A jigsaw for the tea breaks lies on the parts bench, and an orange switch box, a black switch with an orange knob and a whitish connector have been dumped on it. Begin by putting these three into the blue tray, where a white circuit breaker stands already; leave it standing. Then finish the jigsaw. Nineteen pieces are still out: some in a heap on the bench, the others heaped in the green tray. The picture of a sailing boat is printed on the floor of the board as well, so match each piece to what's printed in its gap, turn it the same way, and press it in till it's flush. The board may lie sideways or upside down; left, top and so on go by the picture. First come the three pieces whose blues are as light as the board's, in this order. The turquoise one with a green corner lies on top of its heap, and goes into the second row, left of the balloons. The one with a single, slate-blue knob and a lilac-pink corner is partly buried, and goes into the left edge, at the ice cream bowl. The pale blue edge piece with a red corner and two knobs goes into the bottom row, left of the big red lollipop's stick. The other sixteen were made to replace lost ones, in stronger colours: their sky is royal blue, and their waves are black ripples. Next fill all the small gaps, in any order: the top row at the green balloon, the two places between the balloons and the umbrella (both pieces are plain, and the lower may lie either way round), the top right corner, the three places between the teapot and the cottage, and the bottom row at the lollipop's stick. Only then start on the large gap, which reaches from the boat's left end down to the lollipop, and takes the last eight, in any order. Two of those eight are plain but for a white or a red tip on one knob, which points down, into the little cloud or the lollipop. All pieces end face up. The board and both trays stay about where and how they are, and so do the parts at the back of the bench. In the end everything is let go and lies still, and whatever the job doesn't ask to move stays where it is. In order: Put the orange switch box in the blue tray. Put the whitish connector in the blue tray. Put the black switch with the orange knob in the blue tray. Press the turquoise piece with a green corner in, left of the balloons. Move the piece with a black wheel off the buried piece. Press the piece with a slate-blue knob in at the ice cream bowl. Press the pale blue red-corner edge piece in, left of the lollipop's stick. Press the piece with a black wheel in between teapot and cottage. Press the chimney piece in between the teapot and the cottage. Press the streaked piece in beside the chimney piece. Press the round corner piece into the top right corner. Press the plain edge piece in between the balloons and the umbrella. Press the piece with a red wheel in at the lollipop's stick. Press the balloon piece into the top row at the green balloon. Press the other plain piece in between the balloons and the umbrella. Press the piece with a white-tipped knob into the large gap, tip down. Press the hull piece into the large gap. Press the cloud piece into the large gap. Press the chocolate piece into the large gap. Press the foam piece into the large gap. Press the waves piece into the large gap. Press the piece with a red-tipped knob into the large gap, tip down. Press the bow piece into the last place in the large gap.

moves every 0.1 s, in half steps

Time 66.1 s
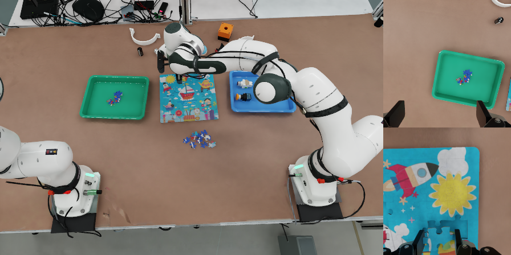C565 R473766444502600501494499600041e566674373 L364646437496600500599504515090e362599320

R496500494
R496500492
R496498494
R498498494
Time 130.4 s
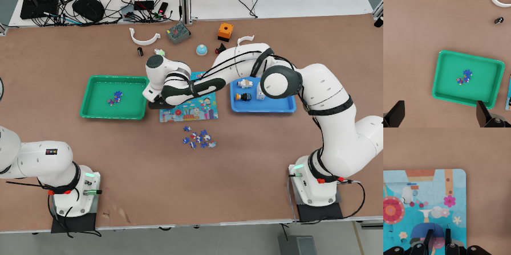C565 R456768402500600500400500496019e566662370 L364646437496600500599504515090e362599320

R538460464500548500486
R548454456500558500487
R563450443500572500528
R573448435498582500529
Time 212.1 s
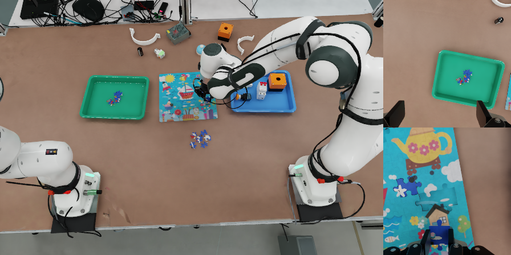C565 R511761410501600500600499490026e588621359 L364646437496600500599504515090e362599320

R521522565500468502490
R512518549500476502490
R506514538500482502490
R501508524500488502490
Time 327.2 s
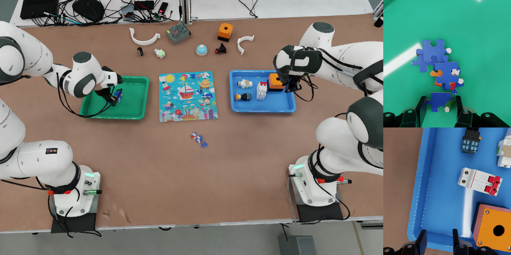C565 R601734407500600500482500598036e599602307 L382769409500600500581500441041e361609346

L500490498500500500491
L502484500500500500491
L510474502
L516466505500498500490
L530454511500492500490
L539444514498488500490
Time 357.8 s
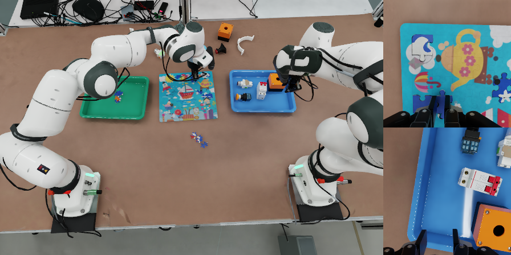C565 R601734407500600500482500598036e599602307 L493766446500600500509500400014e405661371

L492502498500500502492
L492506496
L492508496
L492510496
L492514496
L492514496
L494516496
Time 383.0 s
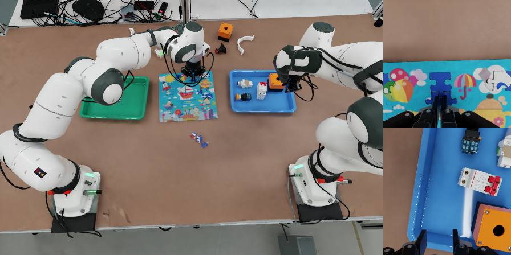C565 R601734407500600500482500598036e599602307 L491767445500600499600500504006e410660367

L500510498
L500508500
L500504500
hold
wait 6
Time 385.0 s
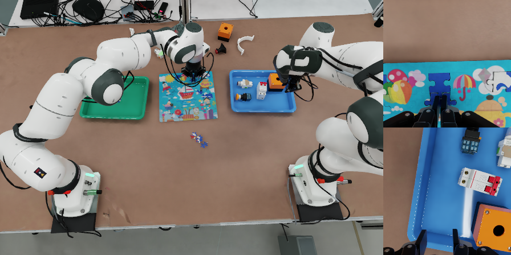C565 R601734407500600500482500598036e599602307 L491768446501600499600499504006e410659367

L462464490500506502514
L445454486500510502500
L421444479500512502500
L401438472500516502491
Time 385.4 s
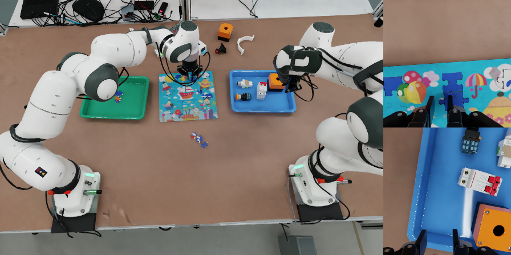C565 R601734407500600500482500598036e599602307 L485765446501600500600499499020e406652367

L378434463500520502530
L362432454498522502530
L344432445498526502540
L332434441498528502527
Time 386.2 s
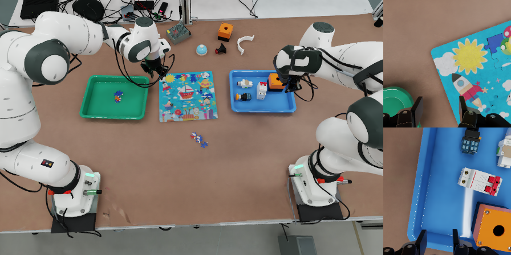C565 R601734407500600500482500598036e599602307 L440754437500600499596500471049e381621358

L325482438500530500500
L332492443502528500500
L348504447500526498500
L362512452500524498500
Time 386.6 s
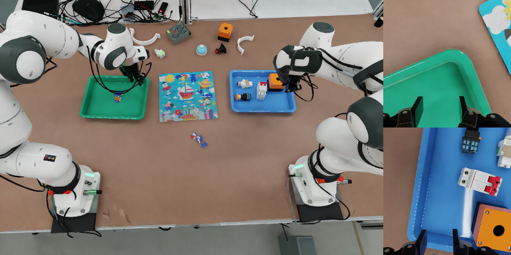C565 R601734407500600500482500598036e599602307 L416755431499600499590500457049e372613352

L382518459500520498500
L395524467502518498500
L417524474502514498500
L429524483502512500500
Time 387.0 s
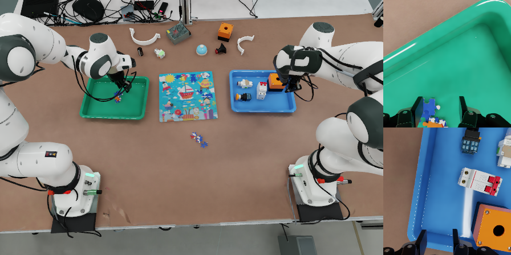C565 R601734407500600500482500598036e599602307 L399762426501600499585499448049e366611351

L446518492502510502500
L460516498502508502500
L476512505
L486510507
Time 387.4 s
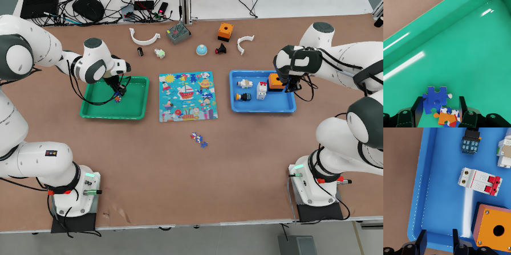C565 R601734407500600500482500598036e599602307 L391765423500600499582499443049e364612351

L491508512
L495504514
L495502514
L495500514
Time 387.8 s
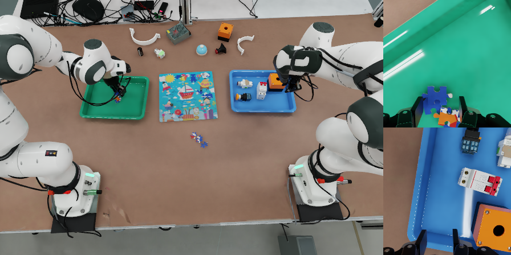C565 R601734407500600500482500598036e599602307 L391766422500600499582499443049e364612351

L495498514
L495498514
L495498514
L497498512
L499498512
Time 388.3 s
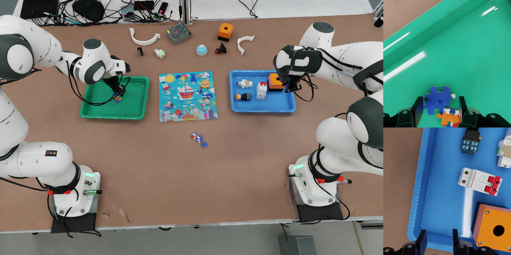C565 R601734407500600500482500598036e599602307 L390766423500600500582500443049e363612351

L502500508
L502502506
hold
hold
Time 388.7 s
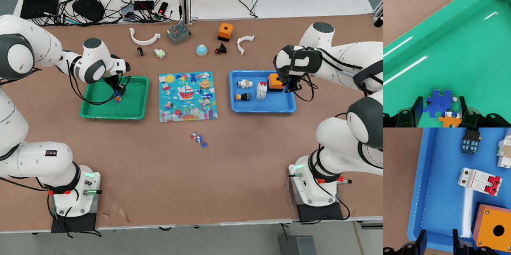C565 R601734407500600500482500598036e599602307 L391766424500600500582500443049e363612352

hold
hold
hold
L498496498
L498496498
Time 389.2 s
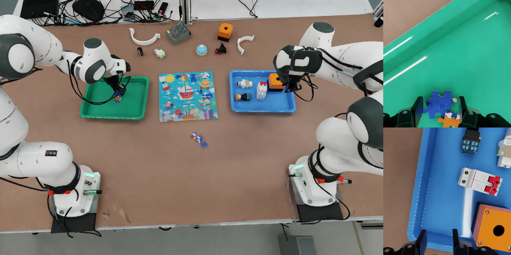C565 R601734407500600500482500598036e599602307 L391766424500600500582500443049e363613352

L498496498
L498496498
hold
L502498500
L504500502
L506502504
L508504506
L508506504
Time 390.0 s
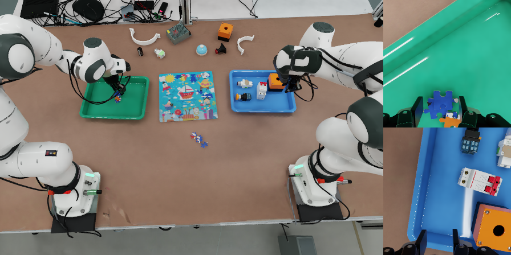C565 R601734407500600500482500598036e599602307 L390766425500600500582500443049e363613352

L508510504
L508512502
L506514500
L506514500
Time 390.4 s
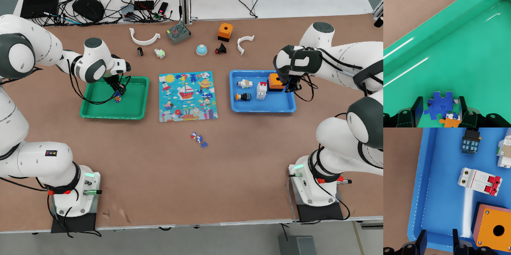C565 R601734407500600500482500598036e599602307 L390767425500600499582500443049e363613353

L506514500
L506514500
L506514502
L506512502
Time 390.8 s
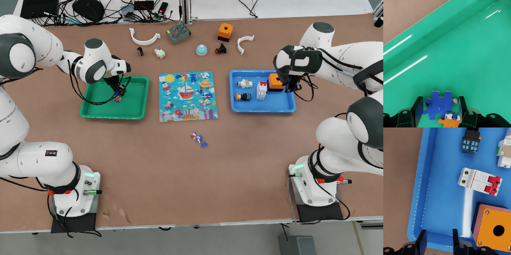C565 R601734407500600500482500598036e599602307 L390768424500600499582500443049e363613353

L506510504
L506508504
L506508506
L506506506
L508506504
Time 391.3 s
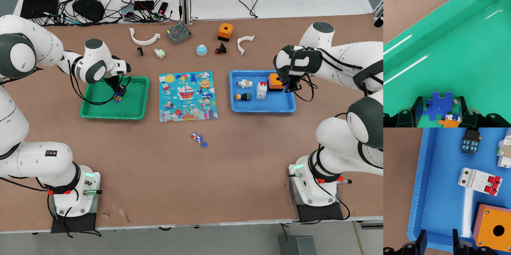C565 R601734407500600500482500598036e599602307 L390768424500600499582500443049e363614354

L506506504
L504504502
hold
hold
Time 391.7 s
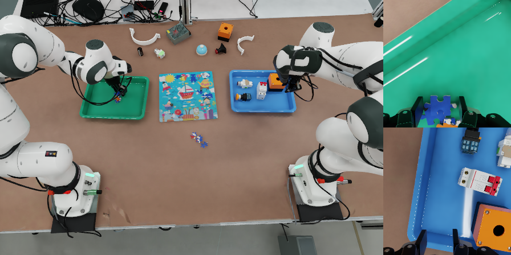C565 R601734407500600500482500598036e599602307 L391769425500600499582500443049e364614354

hold
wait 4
L500500498
L500500498500500500482
L500500498500500500482
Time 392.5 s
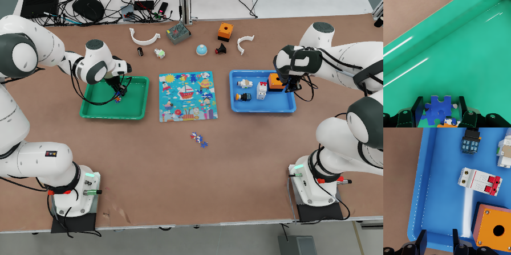C565 R601734407500600500482500598036e599602307 L391769425500600499582500443045e364614354

L500496498500500500483
L500494498500500500491
L500490498500500500491
L500486498500500500491
L502476498
L502468498
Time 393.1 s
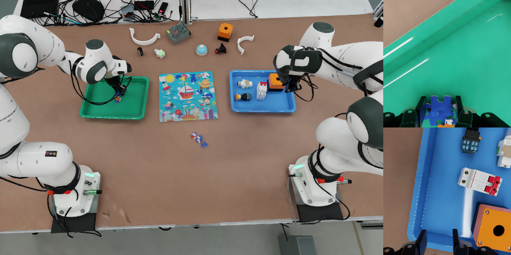C565 R601734407500600500482500598036e599602307 L391769425500600500582500443041e364614354

L512456497500504500490
L518446493500508500490
L534438489498514500490
L547434486496520500490
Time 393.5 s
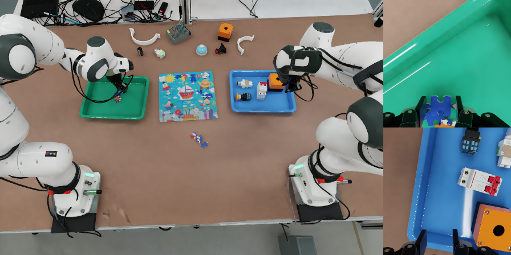C565 R601734407500600500482500598036e599602307 L395764426500600502580501440041e365612352

L567432485496526500490
L583434486496532500490
L605438485496538500490
L621444483494544500490
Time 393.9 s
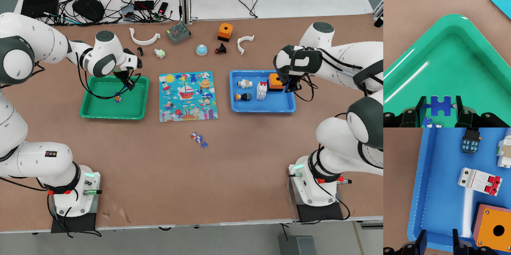C565 R601734407500600500482500598036e599602307 L408756426499600502569502428041e367610348

L635454484494548500490
L643462486494552500490
L647482488494554500490
L648500492494554500490
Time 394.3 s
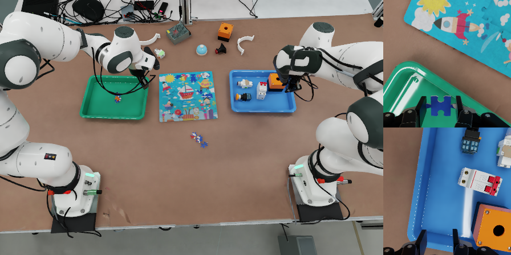C565 R601734407500600500482500598036e599602307 L427750424500600502552502415041e372610347

L644524496494554500490
L640542500492552500490
L628554502492548500490
L618560505492544500490
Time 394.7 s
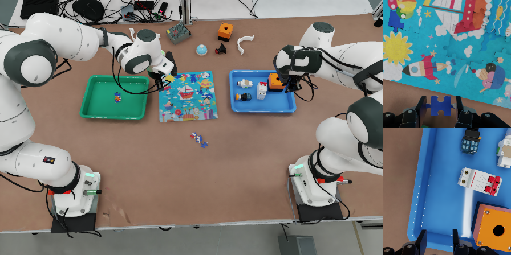C565 R601734407500600500482500598036e599602307 L450754423500600502527502404041e379617355

L600560504494538500490
L586556506494532500490
L564548505494526502490
L548540506496522502490
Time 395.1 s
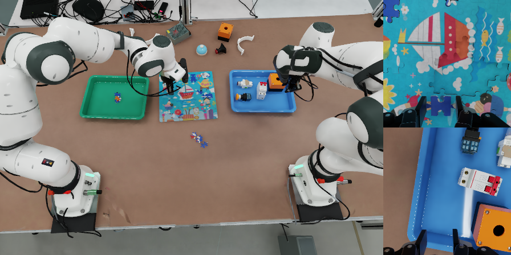C565 R601734407500600500482500598036e599602307 L462762423501600501513501401041e385626362

L530530505496516502490
L516522505496510502490
L506512504496508502490
L502504502498506502490
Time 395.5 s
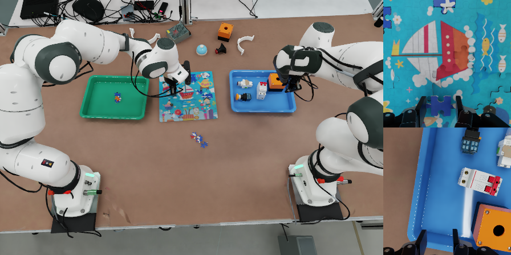C565 R601734407500600500482500598036e599602307 L465765423501600501510501400041e387630364

L502500502498506502490
L502498500498506502490
L502498498498506502490
L502500498498506502490
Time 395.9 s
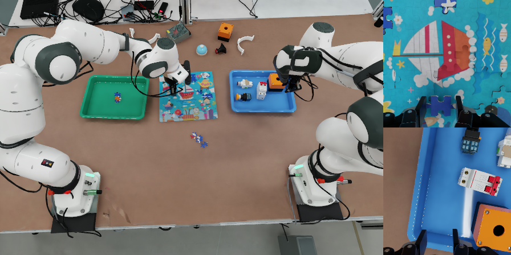C565 R601734407500600500482500598036e599602307 L465765424501600501509501400041e387630364

L502500498498504502490
hold
hold
hold
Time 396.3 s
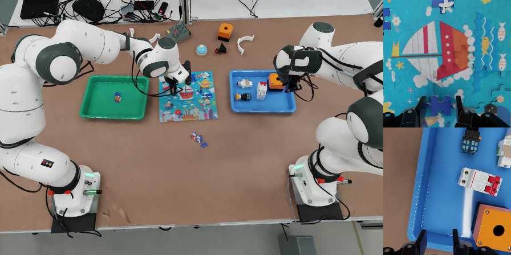C565 R601734407500600500482500598036e599602307 L465765424500600501507501400041e387630364

hold
hold
hold
hold
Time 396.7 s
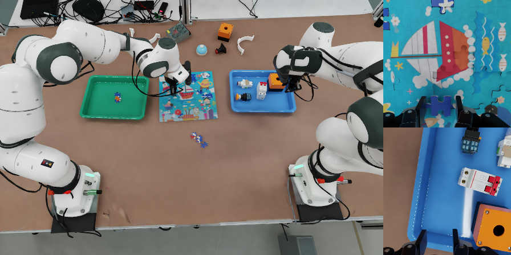C565 R601734407500600500482500598036e599602307 L465766424500600500507500400041e388630365

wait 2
L500502496
L500506496
L500508496
L502512496
L502512496
L502512498
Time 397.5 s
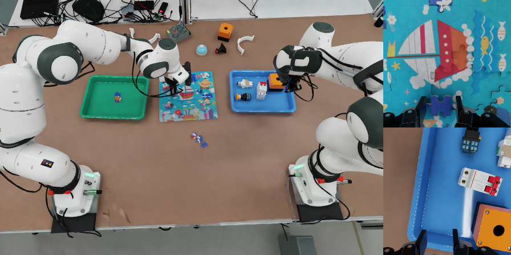C565 R601734407500600500482500598036e599602307 L465767423500600499507499400041e388631365

L504510500
L504508502
L504506502
L504504502
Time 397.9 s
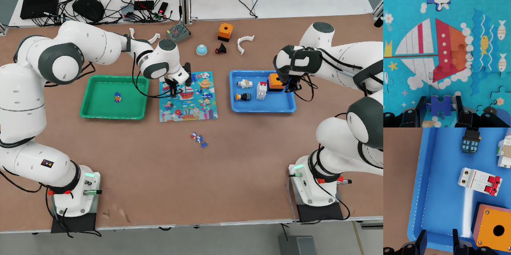C565 R601734407500600500482500598036e599602307 L465768423499600499507499400041e388631365

L504504504
L504502504
L504502504
L504502502
L504502502
hold
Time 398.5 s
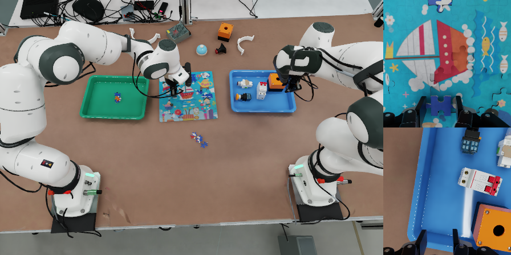C565 R601734407500600500482500598036e599602307 L466768423500600500507500400041e388631365

hold
hold
hold
hold
L498500500500498500514
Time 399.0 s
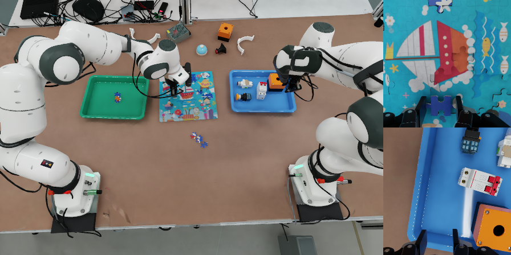C565 R601734407500600500482500598036e599602307 L466768423500600500507500400041e388632365

L498500500500498500507
L500500500500500500507
hold
hold
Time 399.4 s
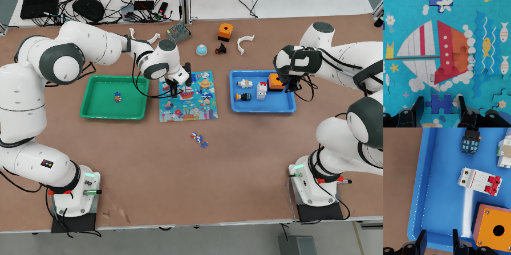C565 R601734407500600500482500598036e599602307 L466768423500600500507500400048e388632365

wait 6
L500496500
L500492500
L500488500
L500486500
L498484500
L496484500
L496486498500500502460
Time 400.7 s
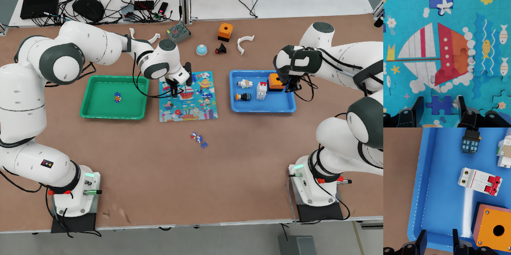C565 R601734407500600500482500598036e599602307 L466768423501600500507500400048e388632365

L494486498500500502460
L494488498500500502460
L492490498500500502476
L492494498498500502493
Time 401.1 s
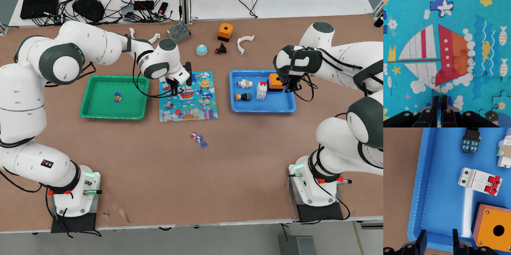C565 R601734407500600500482500598036e599602307 L467767423501600500507500400007e388631365

L492500498
L494504496
L496508496
L496510496
L498510496
L498510496
L498510496
L498510496
L498510496
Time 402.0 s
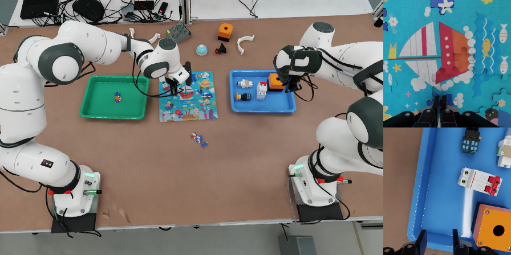C565 R601734407500600500482500598036e599602307 L466767423500600500507500400006e388631365

L498510496
L498510498
L500510498
L500506498
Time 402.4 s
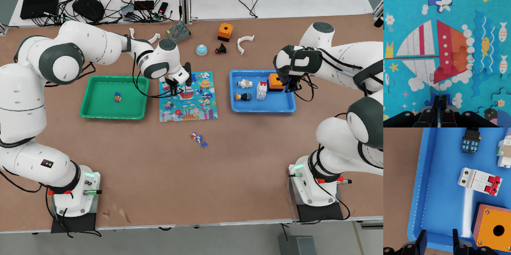C565 R601734407500600500482500598036e599602307 L466768423500600499507499400006e388632365

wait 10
L500496500
L500490500
L500486500
L498484500502498500494
L492476500502492500514
L486468499500486500500
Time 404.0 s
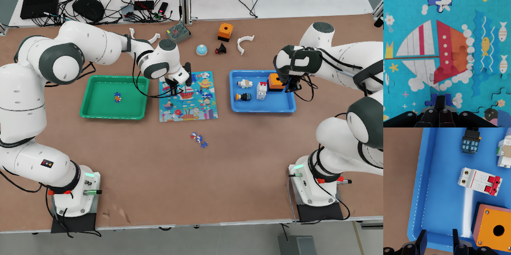C565 R601734407500600500482500598036e599602307 L465768423500600499507499400008e388631365

L472456497500474500500
L458446494500464500491
L440434487500450500486
L425424481500440500486
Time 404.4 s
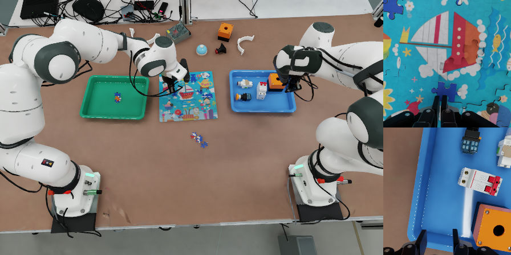C565 R601734407500600500482500598036e599602307 L461765424500600499523499403006e386628364

L407420478500426500528
L395418473502416500529
L381424473502404500528
L373430468502396500514
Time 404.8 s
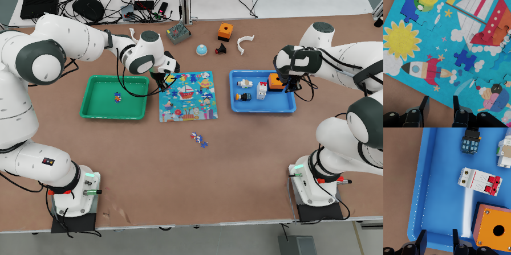C565 R601734407500600500482500598036e599602307 L449758424500600499555499416034e381620358

L365442466502390500500
L361452466502384500500
L361466466502382500500
L363478466502380500500
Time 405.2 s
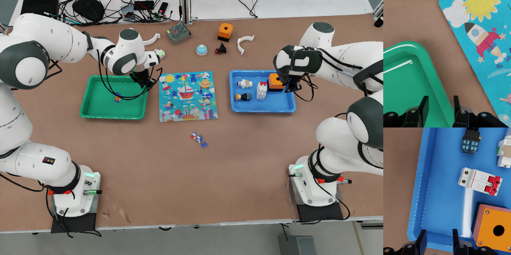C565 R601734407500600500482500598036e599602307 L427754422499600499594501465035e375611348

L369492468502382498500
L375502469502384498500
L385510471502392496500
L393516473502398496500
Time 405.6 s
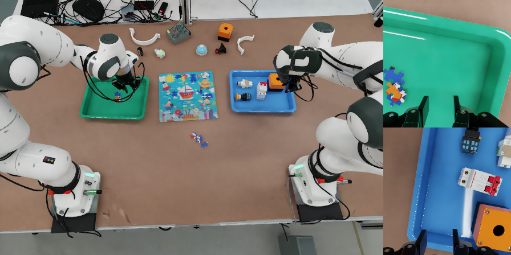C565 R601734407500600500482500598036e599602307 L409757420499600499599501514035e372609345

L409518476502410498500
L421518479502418498500
L439514483502432498500
L453514486502442496500
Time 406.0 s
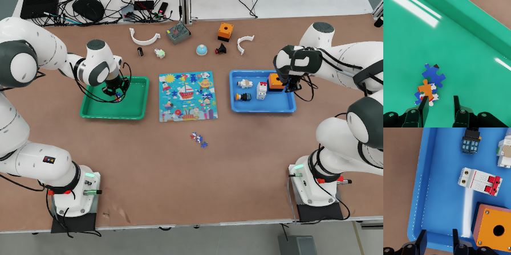C565 R601734407500600500482500598036e599602307 L394763417498600499583502555035e370609345

L468514489502454496500
L478514491500464496500
L490510494500474496500
L498506498500480496500
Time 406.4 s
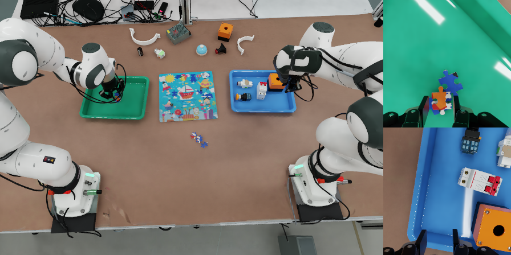C565 R601734407500600500482500598036e599602307 L389766416499600499575501567035e369609346

L504502500502486498500
L506498500502488498500
L506494500500490498500
L506494500500492498500
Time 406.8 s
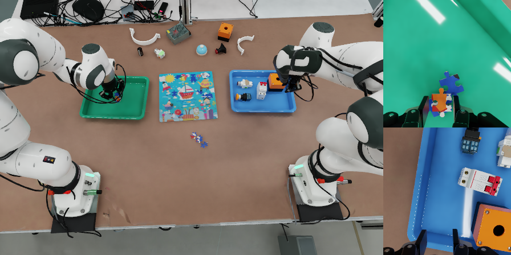C565 R601734407500600500482500598036e599602307 L389766416499600499573501568035e369610347

L506494500500492498500
L506492500500492498500
L506494500500494498500
L504494500
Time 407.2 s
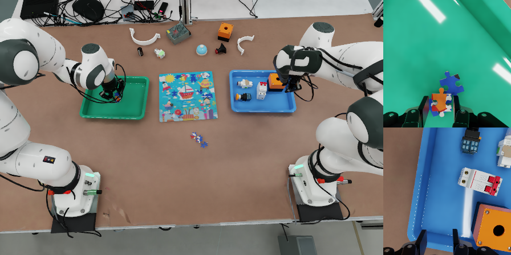C565 R601734407500600500482500598036e599602307 L389766416500600499571501570035e369610347

L504494500
L504494500
L504494500
L502494500
